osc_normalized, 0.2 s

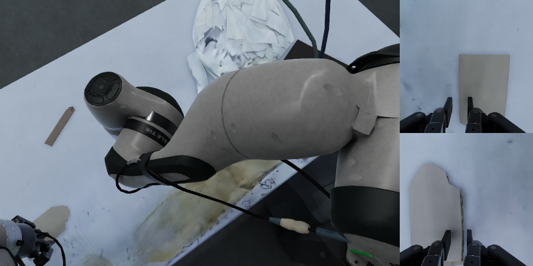R 555 60 23, -1 0 -100, -100 7 1, 26. L 476 390 31, -1 0 -100, 99 15 -1, 25. Camera 270 55 813, 27 -18 -95, -57 -82 0

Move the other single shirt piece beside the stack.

[-0.022, -0.022, 0.086, -0.001, 0.000, -0.017, 0.42, 0.022, 0.004, 0.010, 0.000, 0.000, 0.000, 0.42]
